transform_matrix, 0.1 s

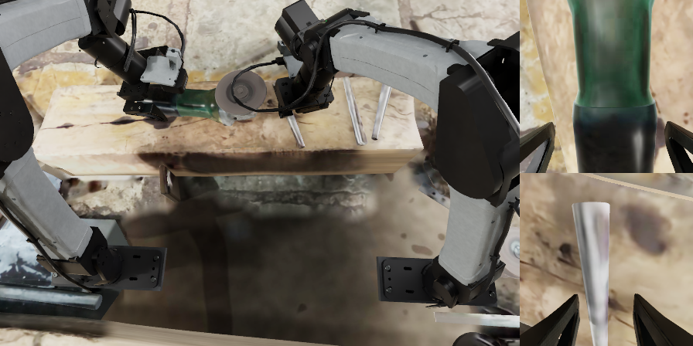R 338 -38 166, 1 20 -98, 33 -93 -19, 50. L 354 231 184, -5 -40 -92, -99 15 -1, 98. Camera 14 9 787, 28 3 -96, 4 -100 -2
right matrix: 0.944 0.330 0.012 0.338 0.321 -0.925 0.201 -0.038 0.077 -0.186 -0.979 0.166; gripper: 0.050
left matrix: -0.140 -0.989 -0.049 0.354 -0.907 0.148 -0.395 0.231 0.398 -0.011 -0.917 0.184; gripper: 0.098

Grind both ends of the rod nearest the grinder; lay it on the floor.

right matrix: 0.944 0.331 0.002 0.336 0.324 -0.925 0.196 -0.039 0.066 -0.185 -0.981 0.165
left matrix: -0.133 -0.989 -0.065 0.350 -0.904 0.148 -0.401 0.229 0.406 0.006 -0.914 0.185
